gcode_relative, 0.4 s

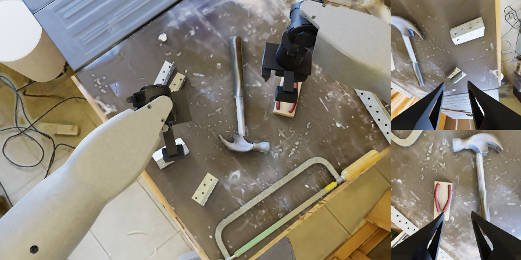R 648 -183 99, -17 7 -98, 40 92 -1, 54. L 627 93 136, 18 -9 -98, 5 100 -8, 47. Camera 436 85 914, 17 -5 -98, -26 -97 0

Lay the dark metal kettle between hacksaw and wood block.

T1 G91 G1 X6.8 Y43.4 Z-21.2 A0.4 B0.0 C6.1 S54.3
T2 G91 G1 X-8.7 Y48.5 Z9.7 A2.4 B-0.1 C2.3 S47.8
